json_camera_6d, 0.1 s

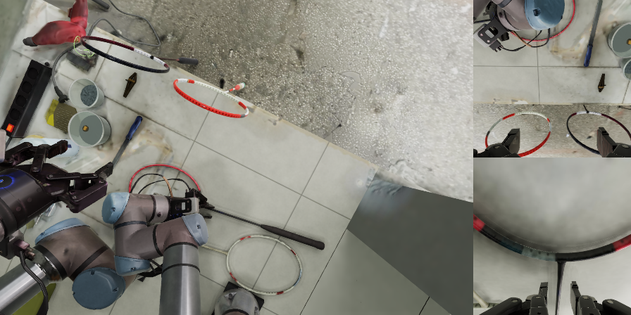R -92 177 831, 69 18 71, 30 -95 -5, 28. L -265 -4 453, 26 -44 86, -90 -44 4, 87. Camera 854, -5 3 -100
{"right": {"position": [-0.092, 0.177, 0.831], "rotation": [-0.664, -0.243, 0.707, 0.298, -0.953, -0.047], "gripper": 0.028}, "left": {"position": [-0.265, -0.004, 0.453], "rotation": [-0.363, 0.784, 0.503, -0.896, -0.442, 0.043], "gripper": 0.087}}

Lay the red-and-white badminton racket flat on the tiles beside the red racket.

{"right": {"position": [-0.065, 0.152, 0.791], "rotation": [-0.751, -0.194, 0.632, 0.237, -0.971, -0.016], "gripper": 0.046}, "left": {"position": [-0.265, -0.004, 0.453], "rotation": [-0.363, 0.784, 0.503, -0.896, -0.442, 0.043], "gripper": 0.087}}
